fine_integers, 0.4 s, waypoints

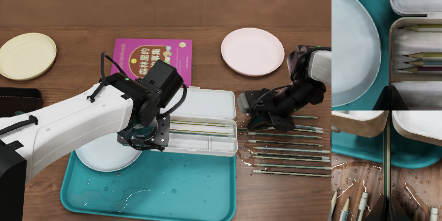R 380 -191 30, -11 52 -84, 99 17 -3, 5. L 314 63 92, 23 1 -97, -5 -100 -2, 2. Camera 1 -14 729, 52 5 -85, 4 -100 -4
38000,-19110,3001,-17191,-20235,-4691,543,31377,6263,9152,-31014,793,-3542,203

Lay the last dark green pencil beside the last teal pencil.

40779,-28436,5032,-19684,-19968,-3976,106,31377,6263,9152,-31003,791,-3521,0
